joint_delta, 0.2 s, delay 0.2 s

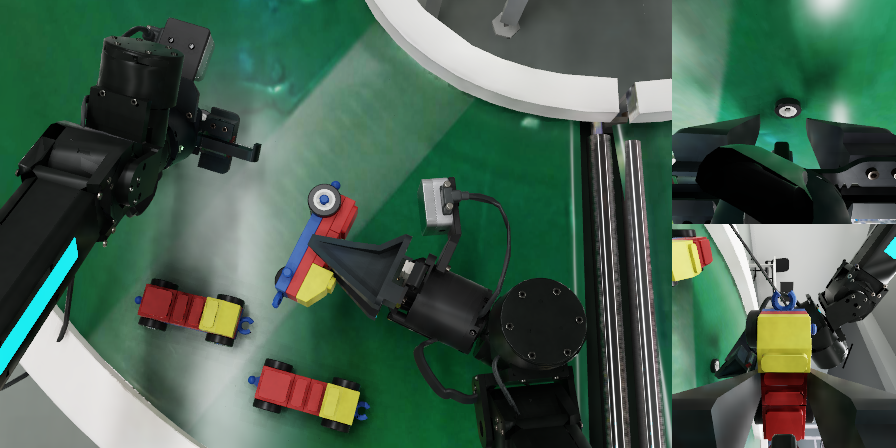R joints 20 132 73 57 -59 88, 453 63 136, 20 98 0, 0 0 100, 31. L joints -2 136 106 -27 2 0, 580 231 28, 54 -3 -84, 5 100 0, 44. Camera 328 19 750, 24 6 -97, 24 -97 0

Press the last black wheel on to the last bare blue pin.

R500500500500500500486 L500511489533496494501
